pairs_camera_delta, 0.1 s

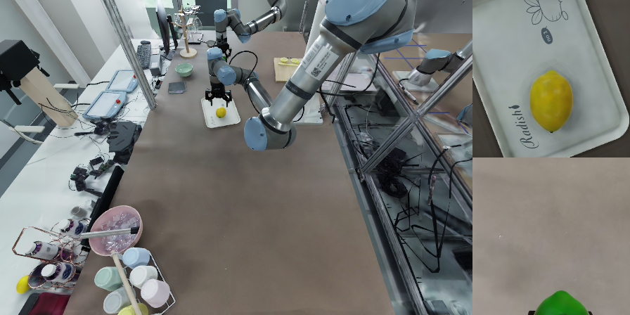R -102 -742 1541, 1 58 82, -99 12 -7, 49. L -99 -307 1189, 1 58 82, 99 9 -7, 88. Camera 922, -1 -58 -81

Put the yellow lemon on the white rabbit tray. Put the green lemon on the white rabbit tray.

R: position x=+0 y=+0 z=+0 grip=-40 | L: position x=-4 y=+24 z=-82 rotation rx=+0.0 ry=-0.1 rz=+0.0
